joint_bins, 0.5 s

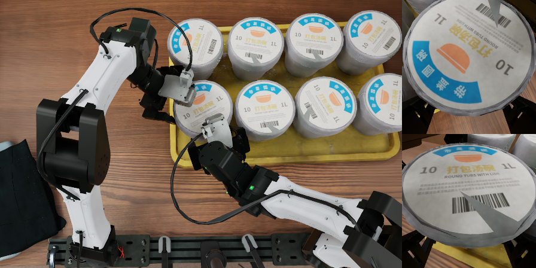R joints 55 84 32 10 27 21, 269 -5 95, 75 28 -60, 36 -93 1, 93. L joints -14 120 93 -69 36 101, 345 72 108, -20 -55 -81, -93 36 -2, 94. Camera 19 16 897, 30 1 -95, -1 -100 -1

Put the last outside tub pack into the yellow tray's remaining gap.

130 120 119 122 135 130 255 141 133 140 122 115 137 255
